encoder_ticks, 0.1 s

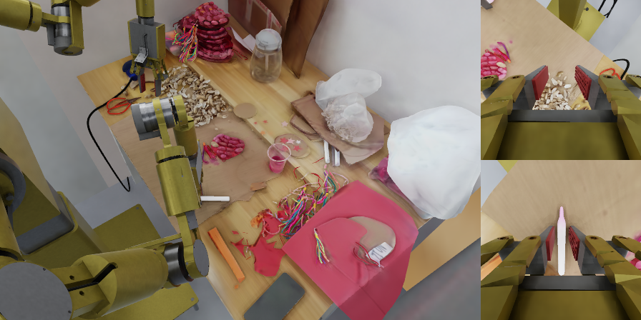R joints -62 101 -153 96 22 -118 109, 373 -129 1, 0 -1 -100, 60 80 -1, 22. L joints -142 -89 134 -86 -61 120 80, 423 203 136, -25 -16 -95, -58 81 1, 43. Camera 182 -609 857, 34 48 -81, 81 -58 0
1342,3200,310,3145,2301,706,3288,22,428,1037,3575,1072,1353,3415,2957,43

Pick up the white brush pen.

1342,3200,309,3144,2301,708,3288,12,411,977,3578,1096,1379,3390,2832,44
